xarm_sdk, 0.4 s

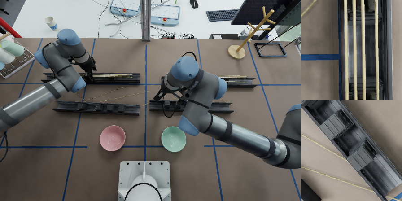R 468 -97 154, 18 14 -97, -74 67 -5, 87. L 631 323 55, 0 1 -100, 100 0 0, 80. Camera 164 -16 808, 37 -2 -93, -1 -100 2
right.set_servo_cartesian([468.0, -96.8, 153.8, -177.3, 12.9, -131.3])
right.set_gripper_position(846)
left.set_servo_cartesian([631.1, 322.8, 55.4, 179.9, -0.5, 89.8])
left.set_gripper_position(772)

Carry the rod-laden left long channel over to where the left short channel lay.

right.set_servo_cartesian([399.9, 33.6, 170.0, -179.4, 19.0, -150.5])
left.set_servo_cartesian([631.1, 322.2, 35.1, 179.9, -0.5, 89.8])
left.set_gripper_position(770)
